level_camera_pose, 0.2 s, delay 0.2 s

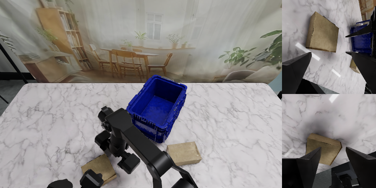R -103 633 235, -19 97 -17, 76 4 -64, 54. L -165 616 142, 25 70 67, 53 -68 51, 86. Camera 707, 0 73 69, 100 0 0
R474658309481597483576504436054 L459654285525570567553432551086

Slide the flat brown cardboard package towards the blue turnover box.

R474660308481596481575501434054 L459654285526568568550430551086
